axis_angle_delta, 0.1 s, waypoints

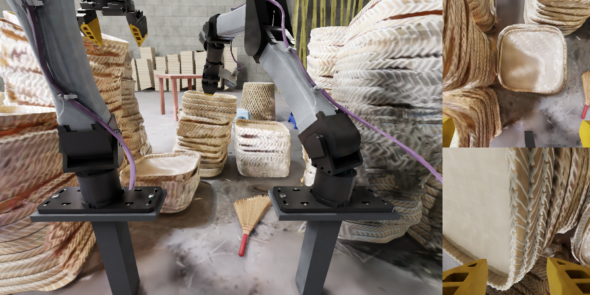R 540 36 407, 54 15 -83, -84 7 -54, 41. L 270 255 552, 46 1 -89, -1 -100 -1, 93. Camera -310 -2 485, 93 -1 -37, -1 -100 1

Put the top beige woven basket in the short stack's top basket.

right position: 0.9 0.2 -1.0; rotation: 0.54 -0.84 0.08 1.4; gripper: 3.7
